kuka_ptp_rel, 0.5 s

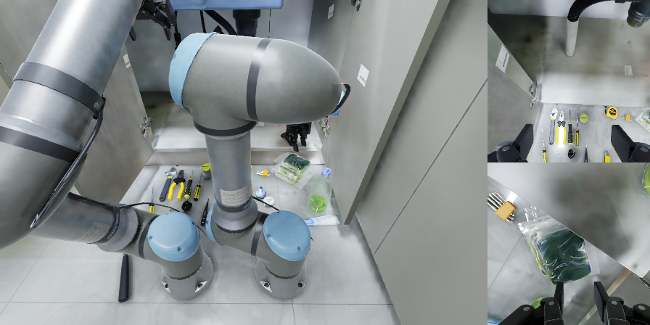R joints 67 -93 120 -120 -106 -58, 429 -250 159, -4 -27 -96, 58 -79 20, 38. L joints 72 -118 84 -82 -81 -17, 369 208 568, 48 2 -88, 2 -100 -1, 88. Camera -344 -41 739, 76 1 -65, 0 -100 -2

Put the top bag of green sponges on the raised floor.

R: PTP_REL {A1 -0.85, A2 1.90, A3 2.43, A4 -3.19, A5 -1.02, A6 -7.81}
R: GRIP(87.2)
